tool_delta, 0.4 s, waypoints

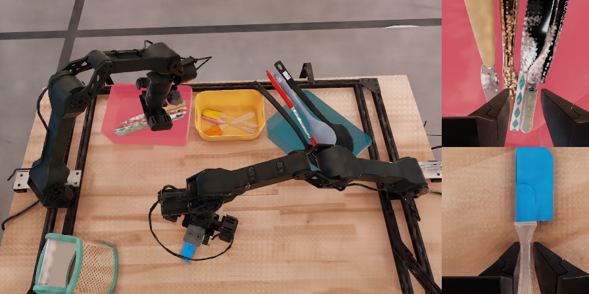R -80 889 197, -18 97 -19, -94 -11 32, 9. L -243 869 534, -39 91 -13, 36 2 -93, 24. Camera 902, -2 90 44, 100 2 0

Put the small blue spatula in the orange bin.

R506503472496501500493 L493499484502504499501
